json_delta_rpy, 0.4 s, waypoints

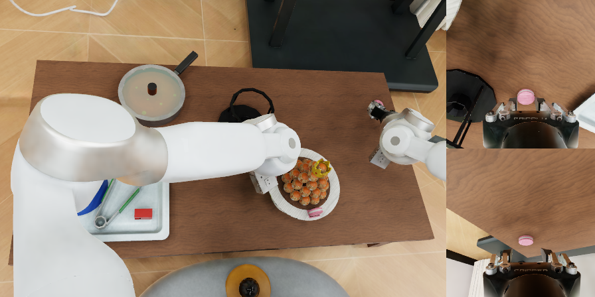R 626 -444 264, 66 -39 -64, 51 86 0, 51. L 519 56 235, 38 21 -90, -49 87 0, 32. Camera 158 198 1068, 39 -20 -90, -10 -98 18

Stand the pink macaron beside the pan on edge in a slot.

{"right": {"position": {"x": 0.0, "y": -0.1, "z": 0.0}, "rotation": {"roll": 0.0, "pitch": 0.0, "yaw": 0.1}}, "left": {"position": {"x": -3.6, "y": -4.8, "z": 41.6}, "rotation": {"roll": 0.2, "pitch": 0.0, "yaw": 0.3}, "grip": 0.30}}
